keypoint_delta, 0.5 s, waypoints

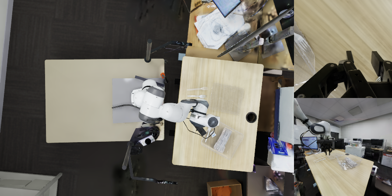R 463 1887 -153, 4 100 1, -62 1 78, 34. Camera 2023, 2 100 0, 100 -2 0

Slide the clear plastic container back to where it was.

R553519370501500515482498480
